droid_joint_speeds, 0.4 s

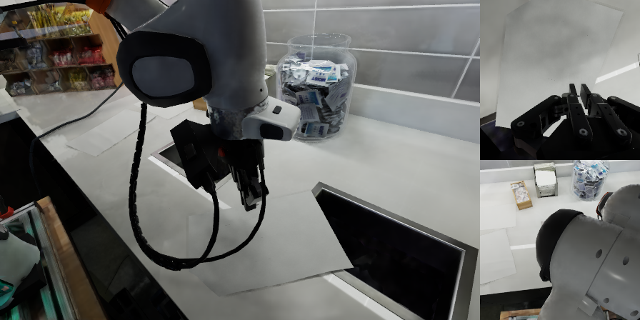R joints -15 14 -24 -127 9 141 -23, 429 -337 58, -1 0 -100, 37 93 0, 14. Camera 224 -575 404, 51 61 -61, 71 -70 -11

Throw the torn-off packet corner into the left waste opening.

[0.01, -0.01, 0.01, -0.01, 0.00, 0.01, -0.01, 1.00]
